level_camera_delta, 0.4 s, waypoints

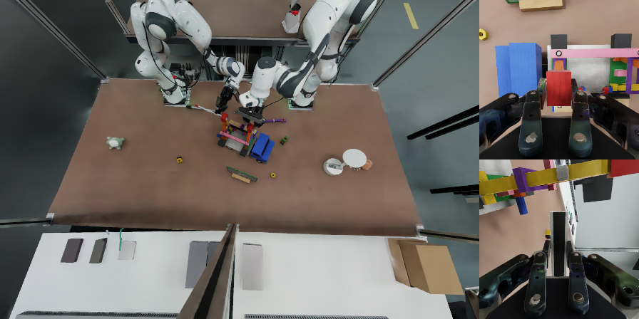R -147 860 614, -45 27 -85, -25 -95 -17, 23. L 67 765 450, -11 97 -24, -90 0 44, 29. Camera 1053, 0 95 31, 100 0 0

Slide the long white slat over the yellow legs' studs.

R518499478490498496477 L500500500500500500471
